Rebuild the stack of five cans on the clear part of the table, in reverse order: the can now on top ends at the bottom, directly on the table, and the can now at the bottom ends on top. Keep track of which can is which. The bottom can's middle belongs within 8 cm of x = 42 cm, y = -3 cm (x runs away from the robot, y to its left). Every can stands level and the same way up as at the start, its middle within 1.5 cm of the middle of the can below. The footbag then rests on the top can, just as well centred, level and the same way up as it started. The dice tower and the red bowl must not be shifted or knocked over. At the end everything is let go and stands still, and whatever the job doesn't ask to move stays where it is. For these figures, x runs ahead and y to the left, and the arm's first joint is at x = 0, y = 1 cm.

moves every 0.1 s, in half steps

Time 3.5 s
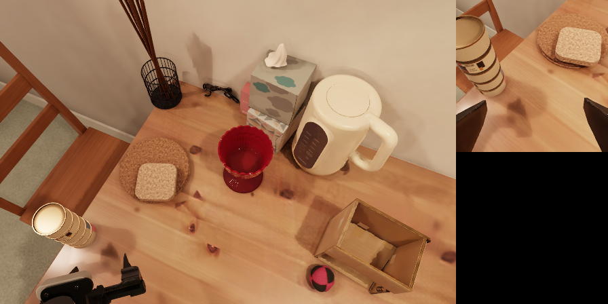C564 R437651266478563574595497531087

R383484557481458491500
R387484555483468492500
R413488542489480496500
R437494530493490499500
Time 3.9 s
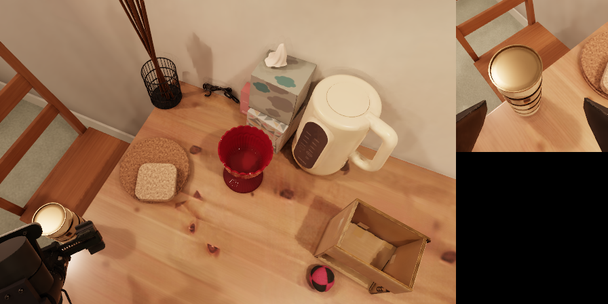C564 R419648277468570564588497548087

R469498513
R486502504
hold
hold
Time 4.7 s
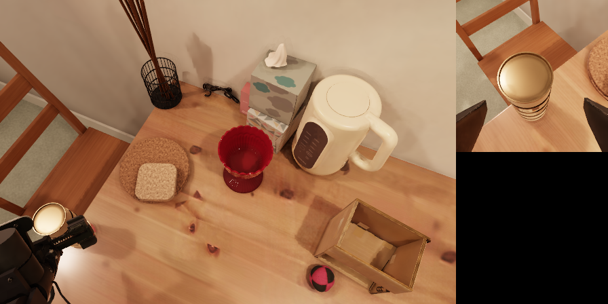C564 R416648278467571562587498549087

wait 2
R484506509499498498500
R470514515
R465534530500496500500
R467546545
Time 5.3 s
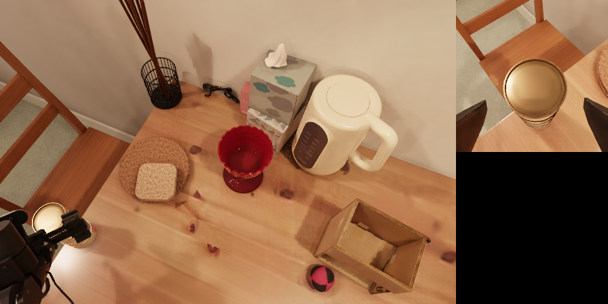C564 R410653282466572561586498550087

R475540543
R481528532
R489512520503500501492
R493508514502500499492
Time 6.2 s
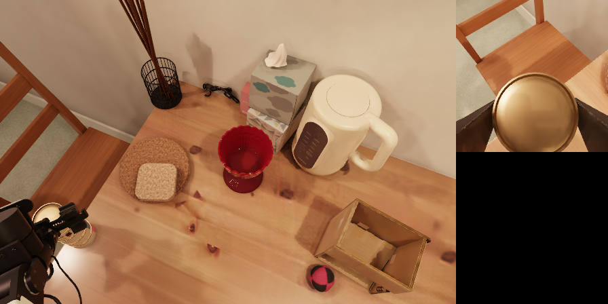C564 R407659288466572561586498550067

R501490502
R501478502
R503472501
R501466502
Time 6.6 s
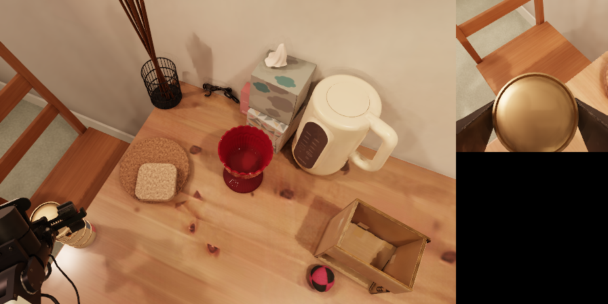C564 R407657288466572561586497551067

R501474502
R501484502
R501490502
R501490502
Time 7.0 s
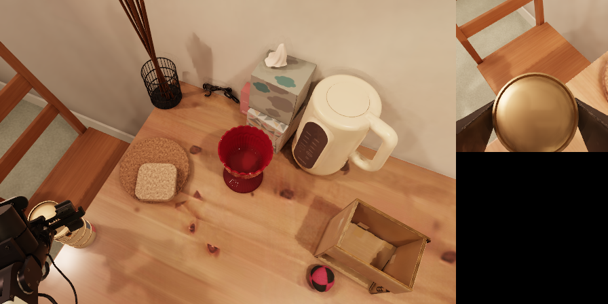C564 R407655288466572561586497551067

R501490502
R501490502
R501494502
R501496502
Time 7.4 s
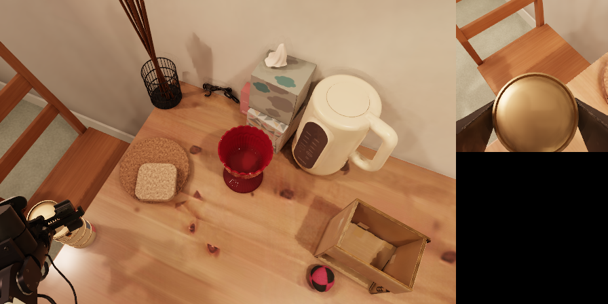C564 R407654288466571561586497551067

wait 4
R523496499
R548492495
R586494487497506499490
R613498484497512499490
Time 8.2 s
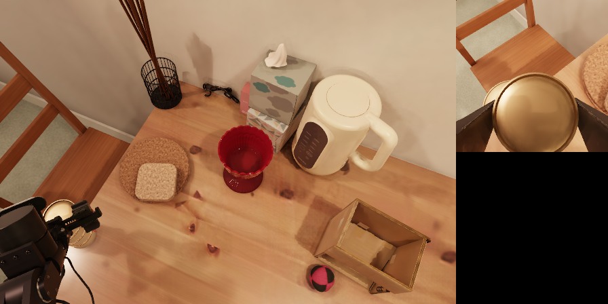C564 R419652287469571563588497547067

R630508479497522499490
R634516477498526501490
R635526481498534501490
R636530483498538501490
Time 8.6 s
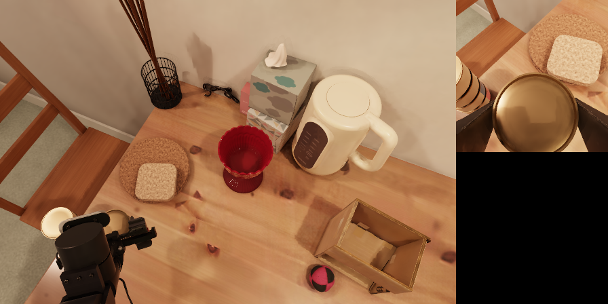C564 R446654283482571568596497529067

R634538483500544500490
R636542483500548500490
R634546483501548502490
R635548485501548502490
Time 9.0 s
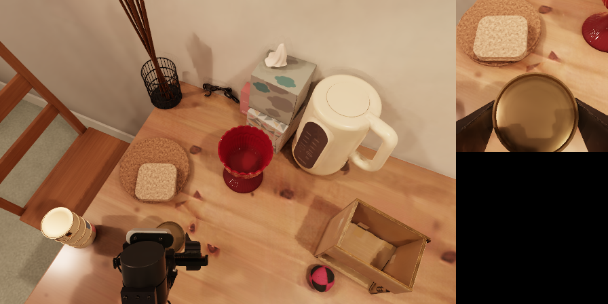C564 R472662279503571570600497499067

R633552484501546502490
R633558484500544500490
R628566484500538500490
R625570483500532500490
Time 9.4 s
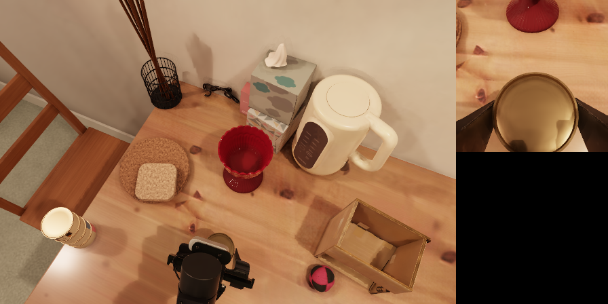C564 R498674276523571566596497471067

R607572486500522500490
R591572489500514500490
R552566495
R525560498
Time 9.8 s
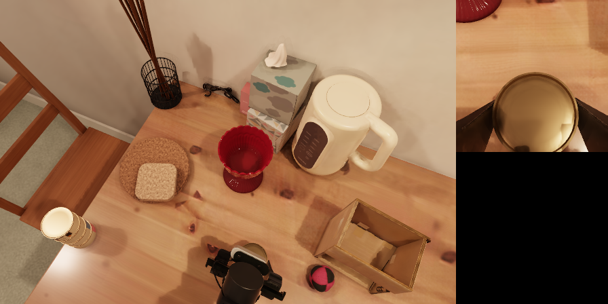C564 R513686274530571563592496461067

R503544501
R497532499
R495518498
R494512496
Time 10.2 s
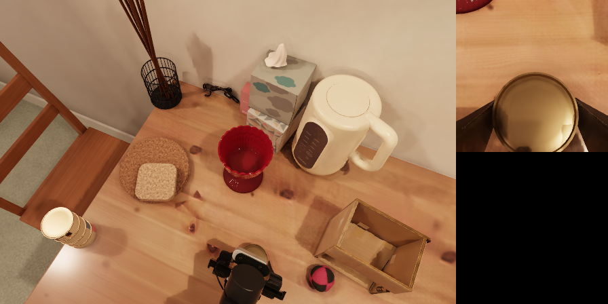C564 R514691274530571564592496462067

R494510496
R494510496
R494510496
R496508495
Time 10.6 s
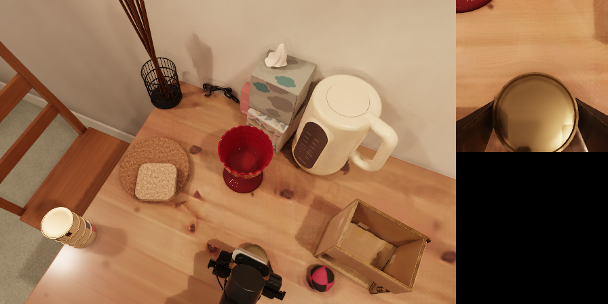C564 R514691274529571565592496462067

R497506497
R497506497
R497506497
R497506497
R497506497
R497506497
R497506497
R497504497
R497504497
R497504497
R499502498
R499502498
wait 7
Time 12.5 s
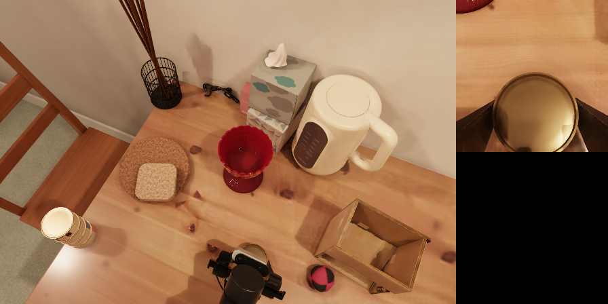C564 R514691274529570565592497462067

R499502498501500502520
R499500498501500502520
R500472496502500499514
R507434501508502494500
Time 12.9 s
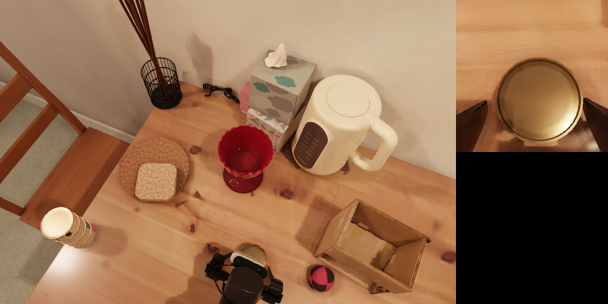C564 R512691272526573563593498463085

R489416496507498495500
R475414491505494496500
R437418497503484497500
R410424499504478498500
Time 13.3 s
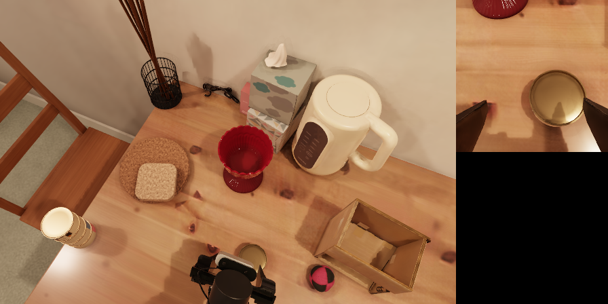C564 R503677270521572566596498471085

R386432503504470498500
R379436507504466498500
R371444510504462498500
R370448512506458498500
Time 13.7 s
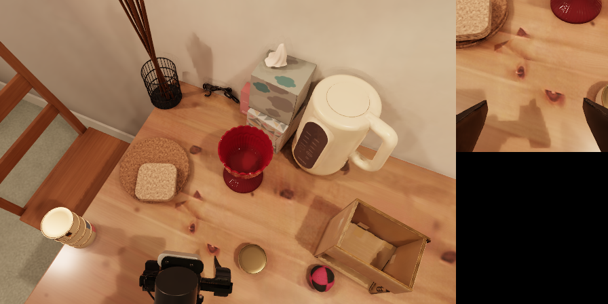C564 R478667270504573568600498497085

R367452514506454499500
R366454517506454499500
R364458517506456499500
R362464518506458499500
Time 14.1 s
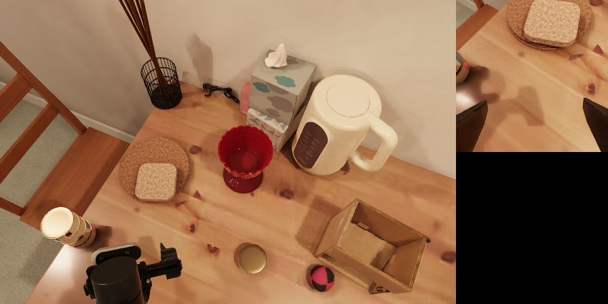C564 R451662272482573566596498528085

R361468521507462501500
R362470523507466501500
R367472525507476501500
R374474526507482501500
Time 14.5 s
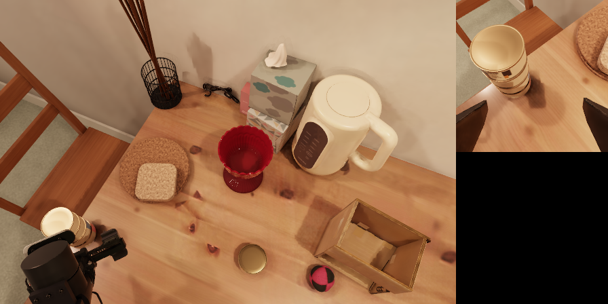C564 R424659275467573560587499550085

R406476523507494501500
R433478522505502502500
R470480517505506502500
R493484514505504502500
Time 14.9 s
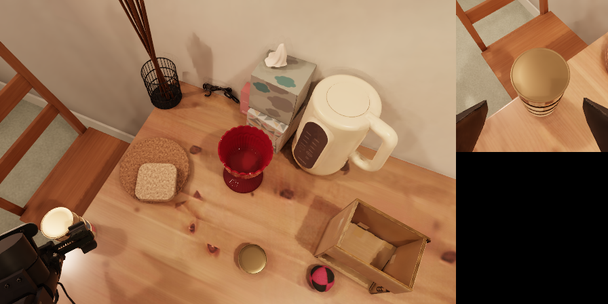C564 R412658277465573559585499552085

R504486514507504501500
R502484514507504501500
R502484514507504501500
R501484513507504501500
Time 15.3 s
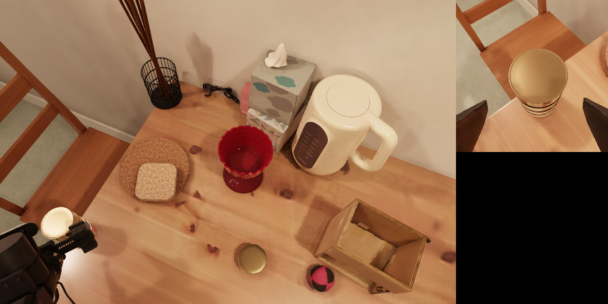C564 R412658277466573559586498552085

R500486511505502502500
R501490506
R500494504
hold
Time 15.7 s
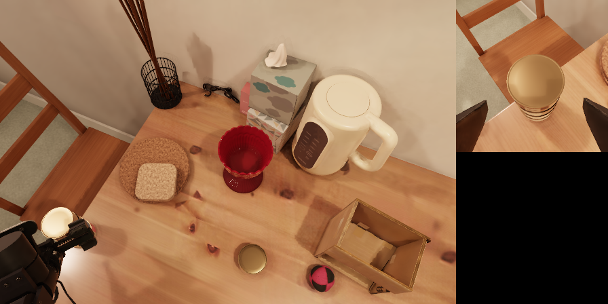C564 R412657278466572561586498551085

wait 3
R494510511
R486522523
R480538535
R478546540
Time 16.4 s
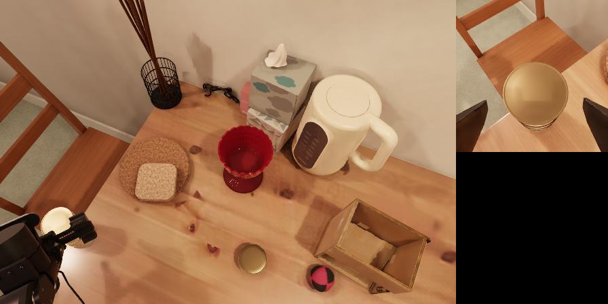C564 R410661283466571561586498551085

R482538534
R486526523
R491514515503500501493
R493512509500500500493
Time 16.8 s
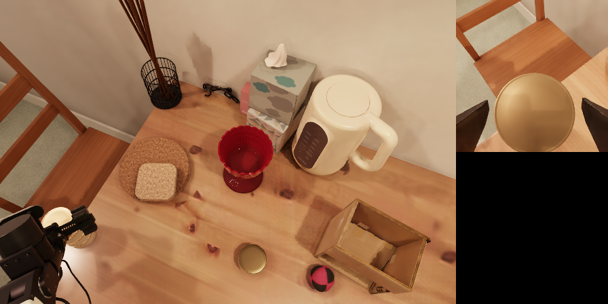C564 R407665287466571562586498551081

R497508503500500500470
R499508498497500499473
R499506498499500498485
R499506498499500498486
R499506498499500498486
R499494498
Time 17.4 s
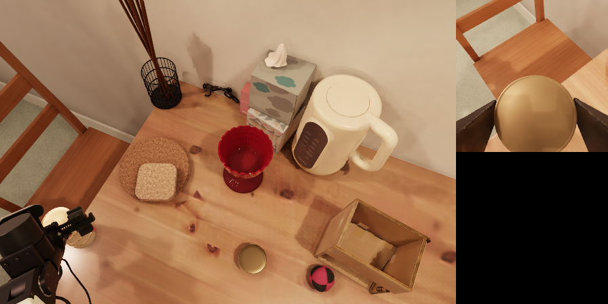C564 R407666288466571562586497551067

R499482498
R500476500
R498470501
R498476501
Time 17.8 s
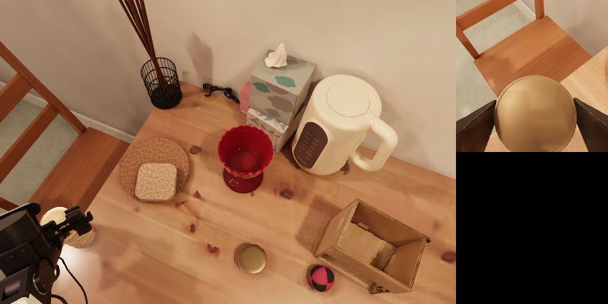C564 R407664287467572560586497551067

R499482503
R499488503
R499488503
R499488503
R499488503
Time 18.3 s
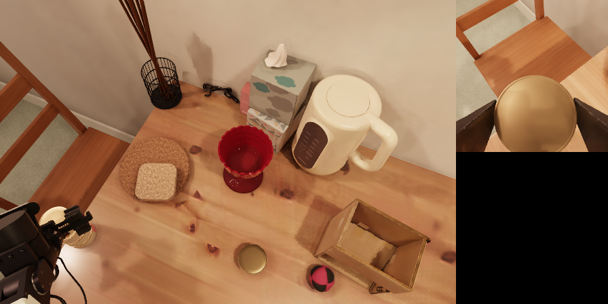C564 R407663287467572560586497551067

R499488503
R499492503
R498496501
hold
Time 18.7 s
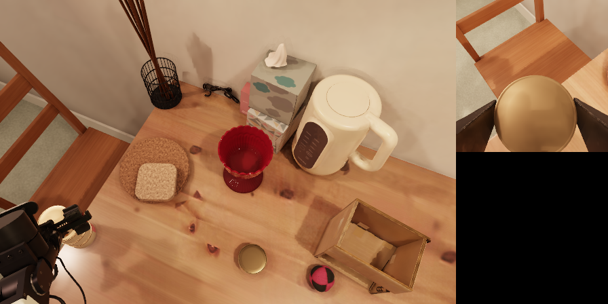C564 R407662288466572561586497551067

hold
R527496497
R551492493500502500490
R595488487498510501490
R626490485498518501490
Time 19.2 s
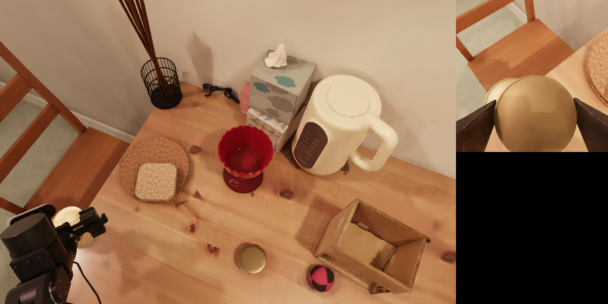C564 R420659286469571563589497546067

R644494481498528501490
R648500480498534501490
R648508480498540501490
R653512480498548501490
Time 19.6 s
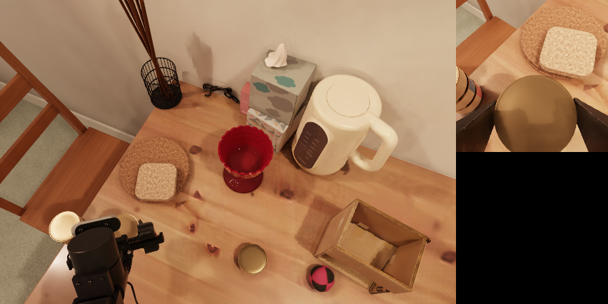C564 R449658282485571569597498524067

R653520480498552501490
R653522482500554500490
R653528480500554500490
R651532481501552502490
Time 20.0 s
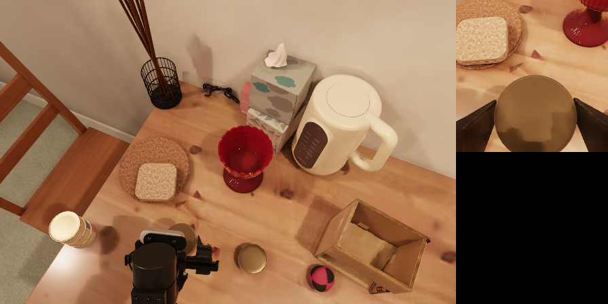C564 R478663279510571570599497489067

R649538481501546502490
R647542482500540500490
R634552481500530500490
R617558484500520500490
